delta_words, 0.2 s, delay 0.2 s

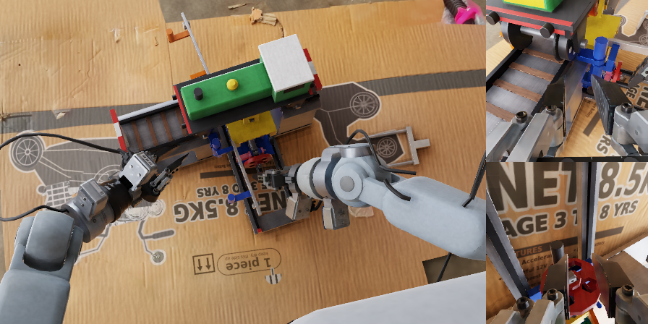R 36 1158 294, -56 80 23, -82 -49 -28, 23. L -118 1019 304, 63 46 63, 70 4 -72, 23. Camera 1206, 0 96 27, 100 0 0

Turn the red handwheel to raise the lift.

R right 17 up 4 tipaway 0 open 7 L right 0 tipaway 0 close 1
